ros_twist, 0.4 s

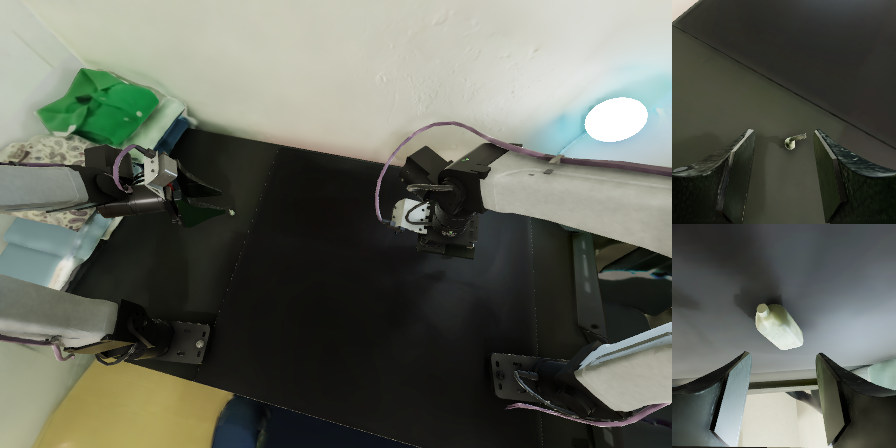R 245 -228 45, 5 -23 -97, 99 -14 8, 53. L 294 309 55, 38 -87 -31, -91 -41 5, 48. Camera 48 1 571, 38 6 -92, 9 -100 -3

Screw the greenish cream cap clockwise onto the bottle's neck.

right_twist: {linear: {x: -0.001, y: -0.001, z: -0.001}, angular: {x: -0.03, y: 0.14, z: 0.55}}
right_gripper: {position: 0.054}
left_twist: {linear: {x: 0.003, y: -0.004, z: -0.012}, angular: {x: -0.09, y: -0.14, z: -0.03}}
left_gripper: {position: 0.048}
